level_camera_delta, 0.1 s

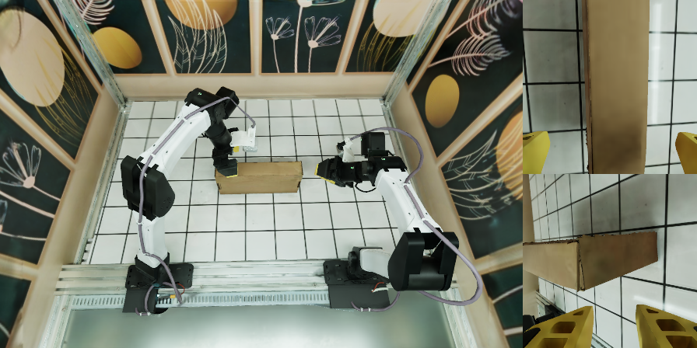R 193 780 438, -67 67 31, 71 70 0, 29. L -74 755 469, 32 94 -12, 1 -13 -99, 86. Camera 951, 1 87 49, 100 -1 0

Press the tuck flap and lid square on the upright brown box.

R500500500500500500501 L501545498493501518504
